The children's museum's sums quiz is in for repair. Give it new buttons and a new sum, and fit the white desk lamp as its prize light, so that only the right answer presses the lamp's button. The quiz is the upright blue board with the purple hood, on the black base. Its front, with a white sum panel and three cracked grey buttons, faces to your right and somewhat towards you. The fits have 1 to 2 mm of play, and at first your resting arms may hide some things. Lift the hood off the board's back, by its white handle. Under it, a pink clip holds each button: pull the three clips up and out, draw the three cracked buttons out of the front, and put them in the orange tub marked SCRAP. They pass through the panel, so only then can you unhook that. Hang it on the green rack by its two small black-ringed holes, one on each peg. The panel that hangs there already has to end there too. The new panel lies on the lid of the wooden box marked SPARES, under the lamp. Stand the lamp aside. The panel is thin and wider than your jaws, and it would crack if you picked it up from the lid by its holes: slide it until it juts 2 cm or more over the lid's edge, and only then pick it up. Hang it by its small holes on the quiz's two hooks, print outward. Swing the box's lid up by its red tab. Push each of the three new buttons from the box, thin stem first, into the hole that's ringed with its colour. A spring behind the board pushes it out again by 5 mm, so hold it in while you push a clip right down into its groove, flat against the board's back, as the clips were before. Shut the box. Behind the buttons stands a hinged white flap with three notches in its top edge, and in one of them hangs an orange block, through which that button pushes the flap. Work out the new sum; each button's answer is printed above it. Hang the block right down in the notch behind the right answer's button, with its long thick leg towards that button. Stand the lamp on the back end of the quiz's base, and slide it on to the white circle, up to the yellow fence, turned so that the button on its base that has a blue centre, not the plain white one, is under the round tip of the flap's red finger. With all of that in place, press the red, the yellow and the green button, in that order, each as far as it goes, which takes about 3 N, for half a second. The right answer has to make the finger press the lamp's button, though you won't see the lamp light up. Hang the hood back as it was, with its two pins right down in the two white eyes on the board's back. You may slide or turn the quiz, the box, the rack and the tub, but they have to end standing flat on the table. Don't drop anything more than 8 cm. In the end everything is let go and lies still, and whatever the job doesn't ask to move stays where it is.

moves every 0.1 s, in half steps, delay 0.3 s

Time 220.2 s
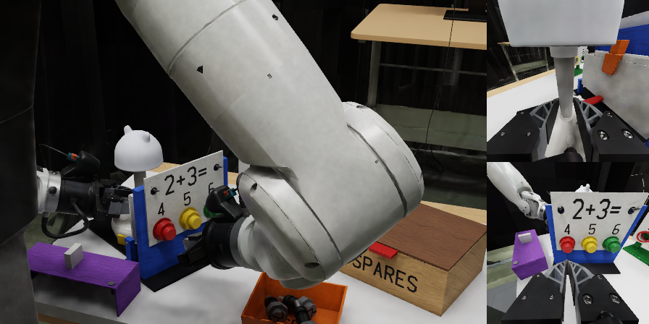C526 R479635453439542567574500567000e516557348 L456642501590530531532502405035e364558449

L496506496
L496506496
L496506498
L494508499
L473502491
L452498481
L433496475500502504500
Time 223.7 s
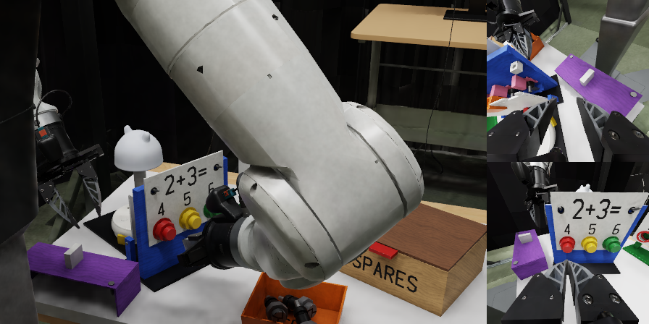C526 R479635453439542567574500567000e516557349 L436632467541583461410528466036e351533464

R472494535 L499498488509518507500
R479494528 L497498488509518509500
R481498526 L492498485514526515500
R484498520 L499496488509518507500
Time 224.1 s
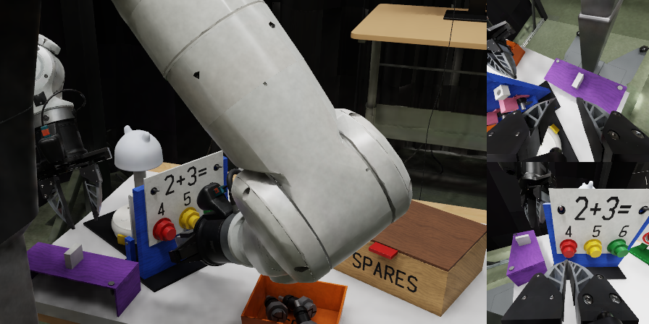C526 R474635457439542567574501568000e514559351 L436631464526588461404523486036e356531467

R490498517 L497496488509520507500
R488500517 L493498487511526513500
R491498513 L501496488509518509500
R497496506 L497498490509516507500
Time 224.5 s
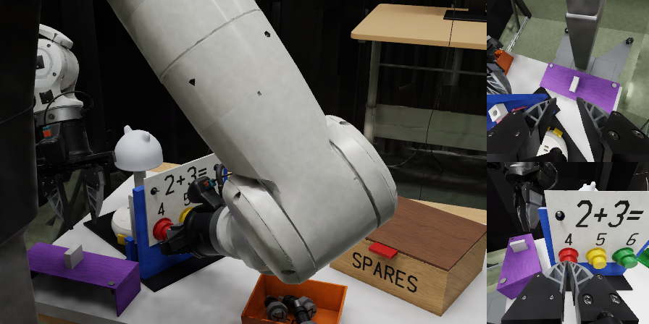C526 R471635460439542567574500567000e513561353 L434631461514593465401516503036e359530469

R498496504 L493500491509518509500
R498496504 L499498488509518509500
R500496504 L497498494507512505500
R500498504 L497498494505512506505
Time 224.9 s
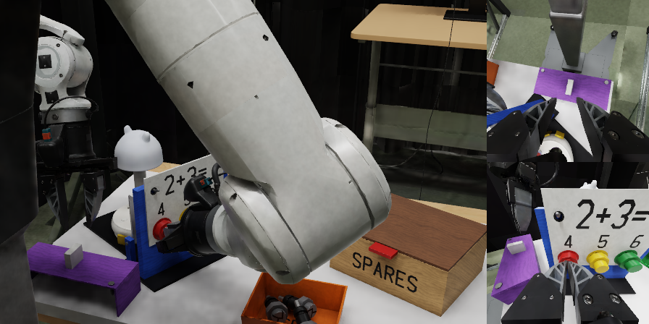C526 R470636462439542567574501567000e512562354 L435630458503595469402509518036e363529470

R498498504 L493500495507514507505
R498496502 L497498490509516507500e516506500
R498496502 L495498492507514507500e512508499
R498496502 L501500492502506504500
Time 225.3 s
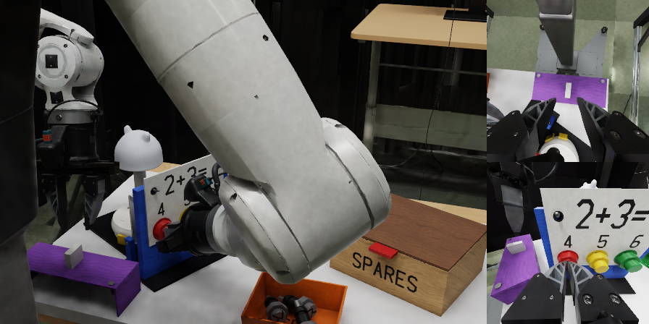C526 R470636462439542567574500567000e512562354 L434629456495597474405503530040e367529471

R498496502
R498496502 L498504500
R498496502 L496504500
R498496502 L496504500
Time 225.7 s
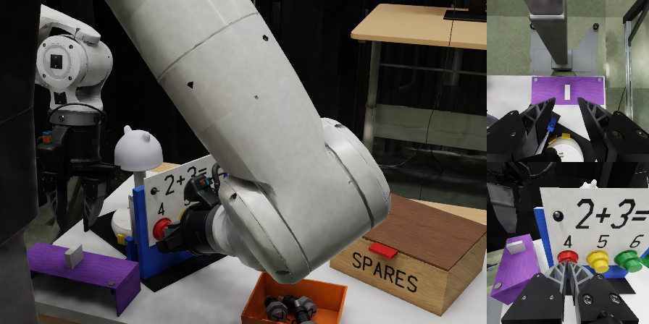C526 R470635462439542567574500567000e512562354 L434628455492597477406500534040e369530471

L496502500
L496502500
L498504500
L496504500
L496502500
L496502500
L496502500
L496504500
L494528497
L493554491
L490564483
L490562481
L493542487
L493524491
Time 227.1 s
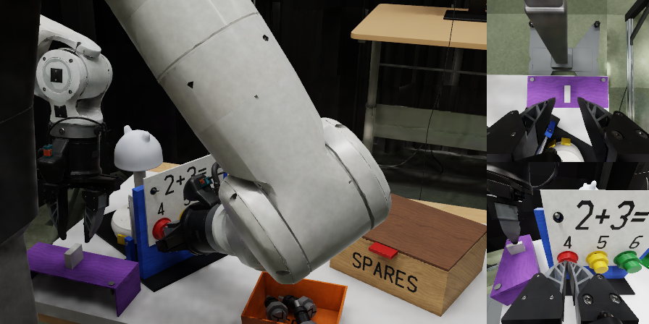C526 R470635462439542567574500567000e512562354 L434638454492597477406500534040e370533470

L498510498500500500460
L498506498500500500460
L498504498500500500475
L498504498500500500489
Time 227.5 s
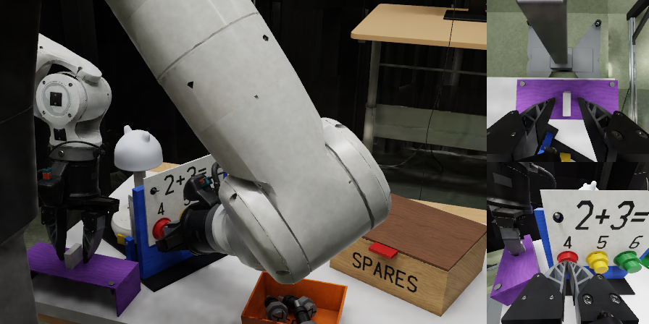C526 R470635462439542567574500567000e512562354 L433642452491597477406500534026e371536469

L498504498500500500489
L498504498500500500489
L498474498
L498444498
L501450506
L497448508502490500490
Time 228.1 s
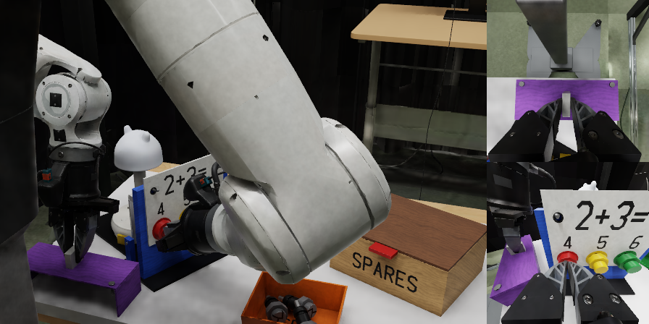C526 R470635462439542567574500567000e512562354 L432640451491597476406500534012e370535469

L488438503502482500490
L491428507502482498490
L488428505500480500490
L487428507502476500490
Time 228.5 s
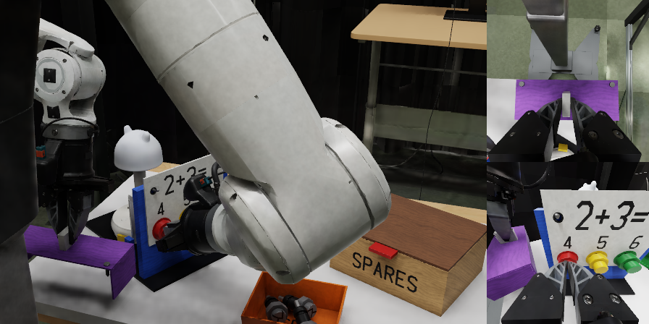C526 R470635462439542567574500567000e512562354 L431629452493597476404500528012e365530470

L485426506502476498490
L490452505502486498490
L495454507502486500490
L490438505500478500490
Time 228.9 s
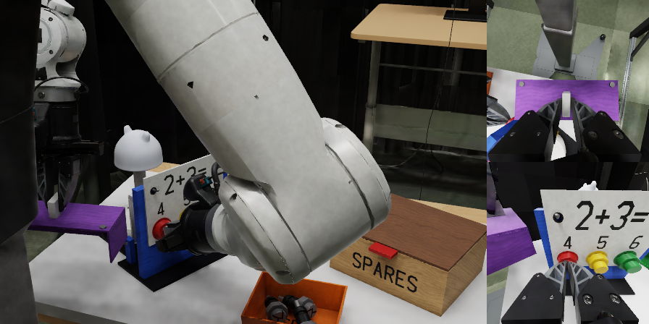C526 R470635462439542567574500567000e512562354 L428614452497597475401500512012e357524470

L491430511502476498490
R514500484 L500432516502472500490
R527500471 L510430521500466500490
R527508471 L510454519502478498490e492464503
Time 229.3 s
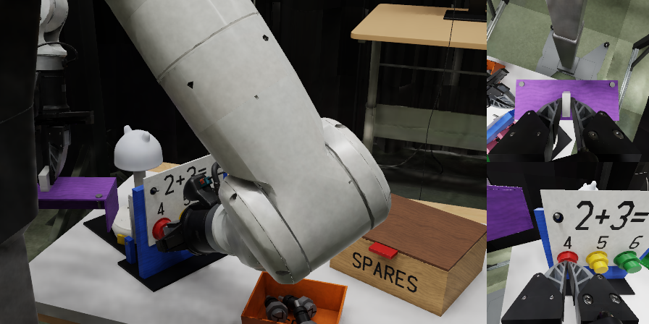C526 R470635462439542567574500567000e512562354 L426603452501597475400500498012e351519469

R537514486 L523464528502478498490e507466509
R547512503 L536462536502468502490
R543510507 L529472529504478500490
R538508516 L535484528502482500490
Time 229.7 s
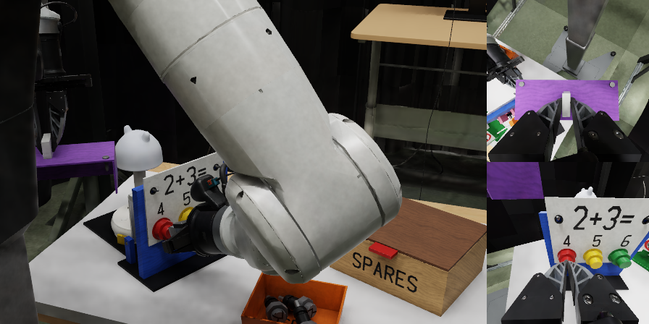C526 R473634459438540567574501568000e514560353 L429593455505596474402500478012e349514469

R541510524 L550490537500474500490
R541508530 L552490539500476498490
R521504528 L552496537500478500490e542490518
R505504524 L559502540500476500490e550490519
